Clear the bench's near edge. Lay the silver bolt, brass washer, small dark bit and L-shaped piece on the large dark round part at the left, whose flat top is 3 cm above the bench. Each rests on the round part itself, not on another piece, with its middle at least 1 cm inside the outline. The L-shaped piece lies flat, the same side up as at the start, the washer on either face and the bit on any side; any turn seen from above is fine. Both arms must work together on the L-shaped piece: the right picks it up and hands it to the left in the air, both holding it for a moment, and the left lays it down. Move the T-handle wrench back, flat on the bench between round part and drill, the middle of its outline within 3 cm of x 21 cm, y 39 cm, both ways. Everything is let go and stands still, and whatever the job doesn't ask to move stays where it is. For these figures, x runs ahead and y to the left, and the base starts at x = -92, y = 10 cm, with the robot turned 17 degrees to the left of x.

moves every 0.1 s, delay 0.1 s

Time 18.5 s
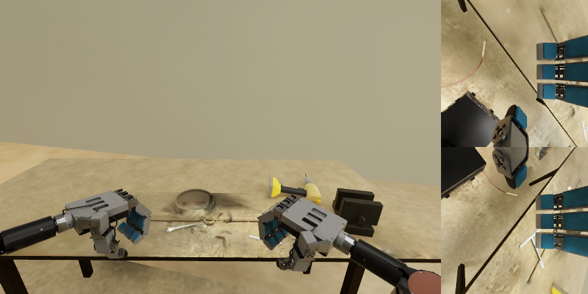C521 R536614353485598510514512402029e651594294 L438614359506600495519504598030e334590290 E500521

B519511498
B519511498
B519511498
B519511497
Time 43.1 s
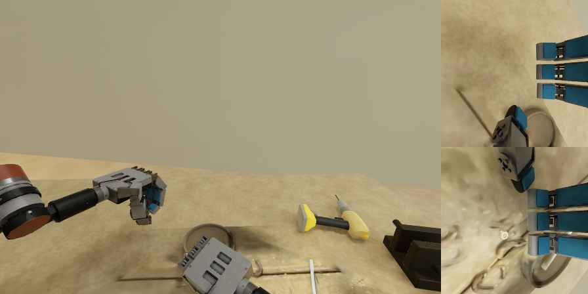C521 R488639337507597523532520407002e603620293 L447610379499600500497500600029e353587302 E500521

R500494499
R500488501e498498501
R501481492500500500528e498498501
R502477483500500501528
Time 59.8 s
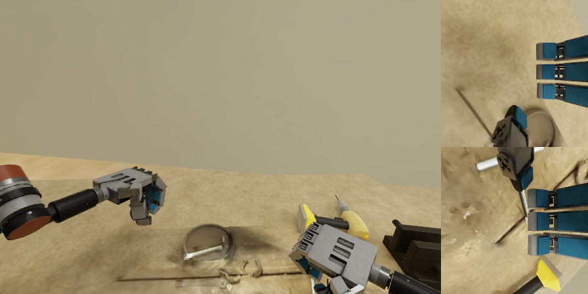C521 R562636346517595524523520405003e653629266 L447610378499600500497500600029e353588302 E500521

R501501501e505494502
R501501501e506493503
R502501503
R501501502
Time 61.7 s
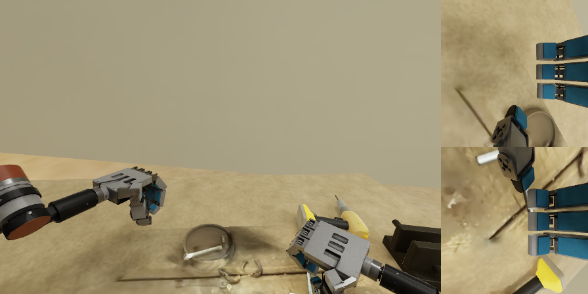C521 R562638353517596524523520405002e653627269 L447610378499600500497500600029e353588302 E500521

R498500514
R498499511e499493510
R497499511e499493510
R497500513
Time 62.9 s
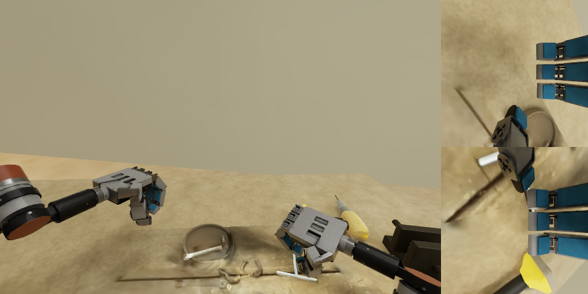C521 R558639368517596524523520405002e647623280 L447610378499600500497500600029e353588302 E500521

R494500513
R494500513
R495500513
R497500509
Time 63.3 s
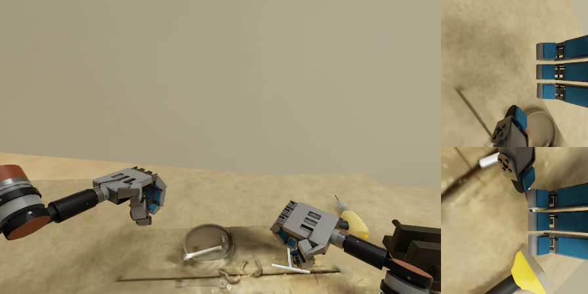C521 R556639374517596524523520405002e643622284 L447610378499600500497500600029e353588302 E500521

R496500509
R494500512
R494500513
R494500512
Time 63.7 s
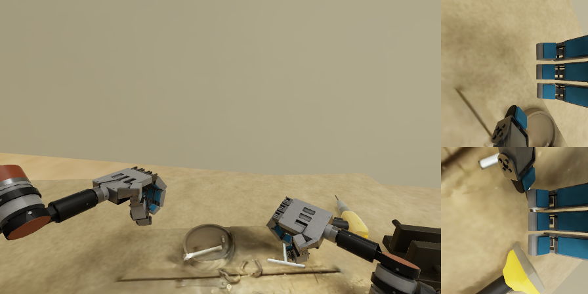C521 R554639379517596524523520405002e639621287 L447610378499600500497500600029e353588302 E500521

R494500511
R494499510
R495499510
R496500509
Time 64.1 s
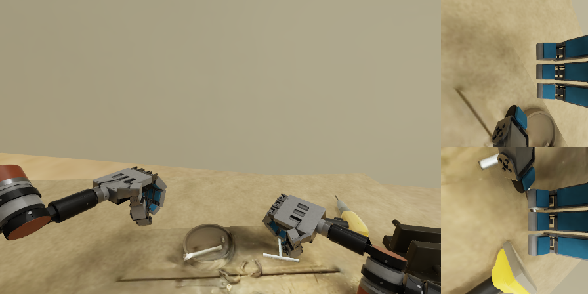C521 R551639383517596524523520405002e635620290 L447610378499600500497500600029e353588302 E500521

R496500507
R496500506
R496500506
R497500506
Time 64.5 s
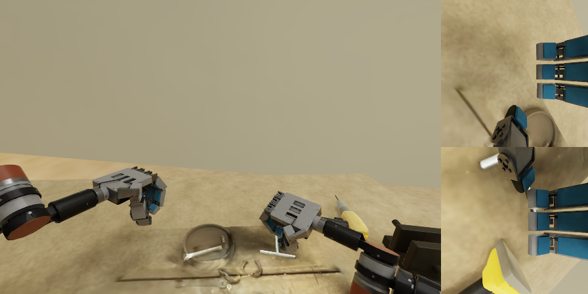C521 R550639387517596524523520405002e633619292 L447610378499600500497500600030e353588302 E500521

R497500505
R497500504
R497500504
R498500504
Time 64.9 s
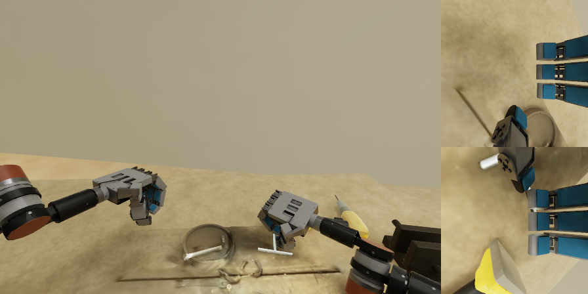C521 R548639389517596524523520405002e630618293 L447610378499600500497500600030e353588302 E500521

R498500503
R499500503
R499500503
R499500502
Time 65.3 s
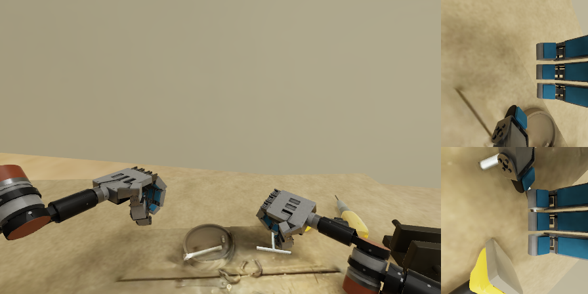C521 R548639390517596524523520405002e629618294 L447610378499600500497500600030e353588302 E500521

R499500502
R499500502
R498500502
R498500502
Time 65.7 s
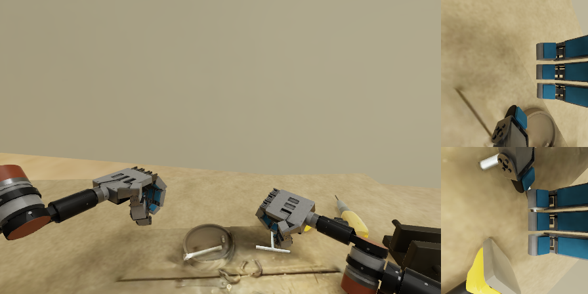C521 R547639391517596524523520405002e628617294 L447610378499600500497500600030e353588302 E500521

R499500502
R499500502
R499500502
R499500502
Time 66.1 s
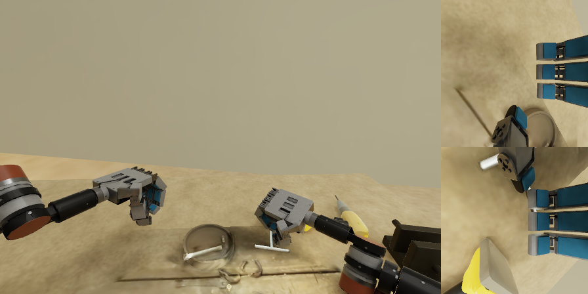C521 R546639392517596524523520405002e627617295 L447610378499600500497500600030e353588302 E500521

R499500502
R499500502
hold
hold
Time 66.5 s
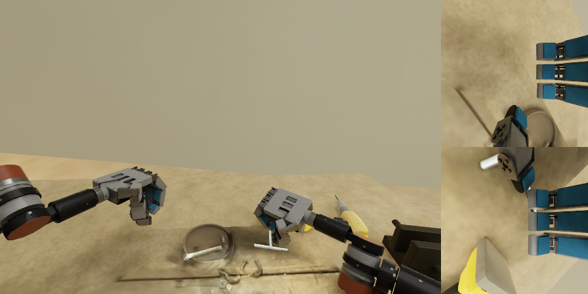C521 R546639393517596524523520405002e626617295 L447610378499600500497500600030e353588302 E500521

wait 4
R500499500
R500498500
hold
hold
hold
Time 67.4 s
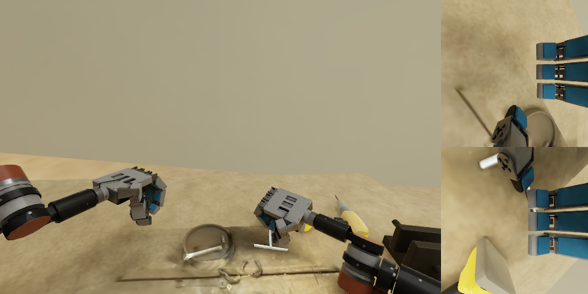C521 R546638393517595524523520405003e627616296 L447610378499600500497500600030e353588302 E500521

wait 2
R500494500
R500488500
R499476491500500500527
R498467483500500500527
R500479490501500500514
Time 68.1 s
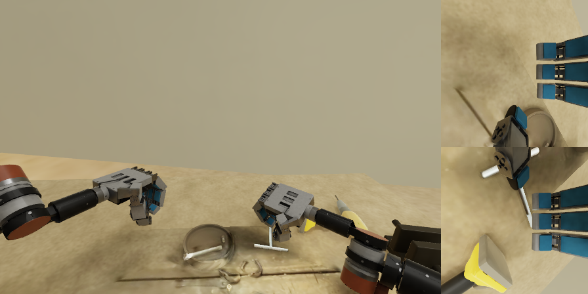C521 R545631390517596523523519405022e630613297 L447610378499600500497500600030e353588302 E500521

R501494498
hold
hold
hold
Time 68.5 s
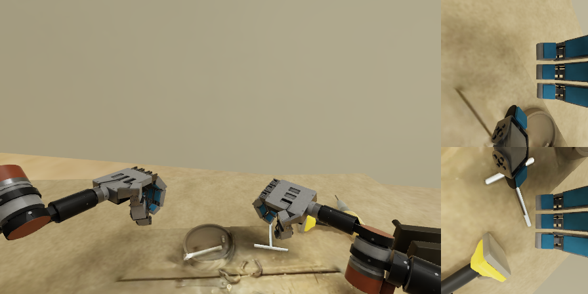C521 R545628388517596524523520405028e632611298 L447610378499600500497500600030e354587303 E500521

L522503496501505500500e510499505
L569510482505516503500e536497516
L600515467508524506500e555493521
L582513467507520506500e547492515
L535505484504509503500e521496506
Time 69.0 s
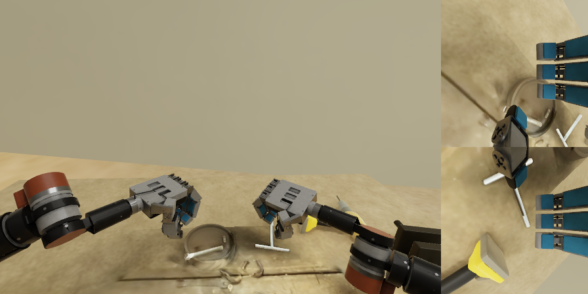C521 R546628388517596524522520405028e632611297 L476615370495600509521493598030e367586308 E500521

L507500497
hold
hold
hold
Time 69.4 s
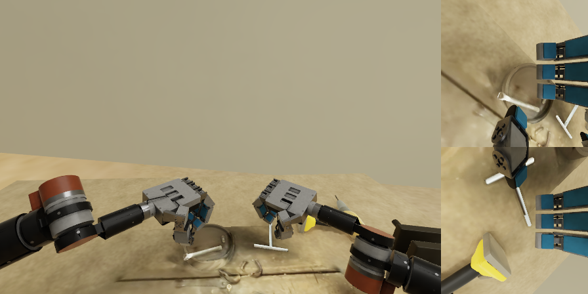C521 R545628388517596524523520405028e632611297 L481615367494599511525491596030e373586309 E500521

L519513490502505501500e512505501
L562539464508518505500e539516503
L589556437512528507500e559521501
L572545439510524505500e548516497
L530519470505511502500e521507498
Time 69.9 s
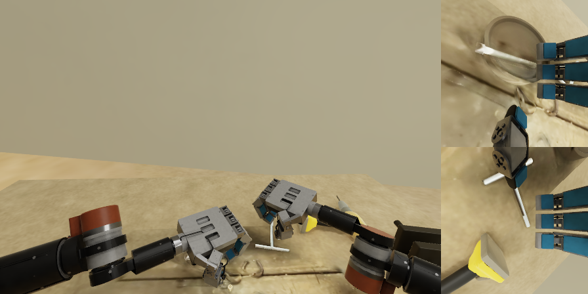C521 R546628388517596524522520405028e632611297 L506631350493596526552481584030e386591310 E500521

L506503493
hold
hold
hold
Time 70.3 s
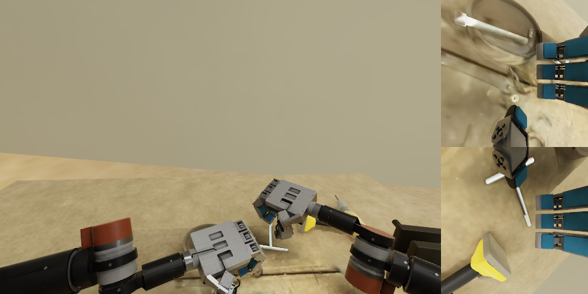C521 R545628388517596524522520405028e632611297 L511634345493596529556480580030e391593309 E500521

L499501503500500501476
L498503505500500501476
L498503505500499500505
L498503504
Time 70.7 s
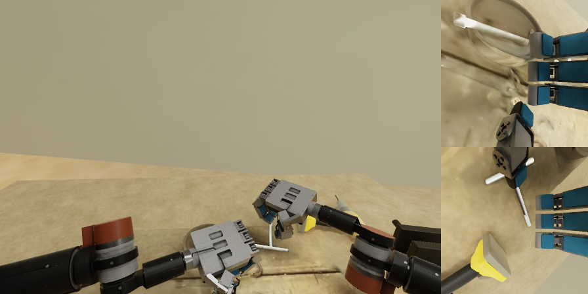C521 R545628388517596524522520405028e632611297 L510635347493596529556480580002e391592309 E500521

L498502504
L498502504
L499502503
L499502503
